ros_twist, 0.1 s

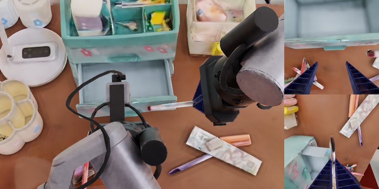R 452 -108 156, 24 17 -96, -97 1 -24, 8. L 437 41 88, 56 -4 -83, -5 -100 1, 68. Camera 143 38 859, 43 -5 -90, -11 -99 0

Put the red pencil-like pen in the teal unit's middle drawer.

right_twist: {linear: {x: 0.123, y: 0.201, z: 0.006}, angular: {x: -0.03, y: -0.34, z: -0.03}}
right_gripper: {position: 0.000}
left_twist: {linear: {x: -0.042, y: 0.157, z: 0.003}, angular: {x: -0.14, y: 1.22, z: -0.38}}
left_gripper: {position: 0.068}
